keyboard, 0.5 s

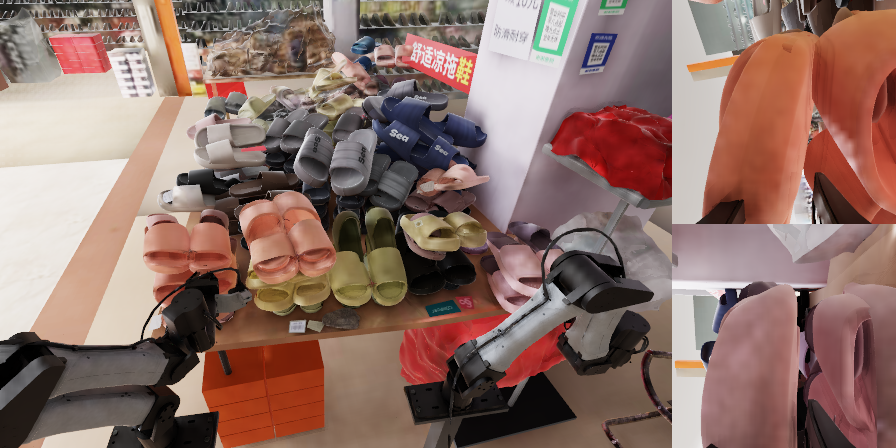R 601 667 626, 5 0 100, 4 100 -1, 25. L -311 580 602, -24 -2 97, -15 99 -2, 29. Camera 711, 0 58 81, 100 0 0

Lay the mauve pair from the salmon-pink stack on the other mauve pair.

R> d1 z15 L> z18
